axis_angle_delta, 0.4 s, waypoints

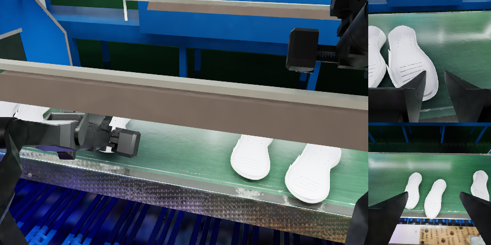R 355 -205 303, 76 2 -65, 2 -100 -1, 86. L 411 260 51, 84 -9 -54, -10 -99 1, 30. Camera -194 -80 496, 83 22 -51, 26 -97 0

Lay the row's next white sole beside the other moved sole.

right position: 0.0 0.0 0.0; rotation: -0.14 -0.49 0.86 0.1
left position: 0.5 -0.1 -1.0; rotation: 0.76 0.57 0.29 0.2; gripper: 3.0
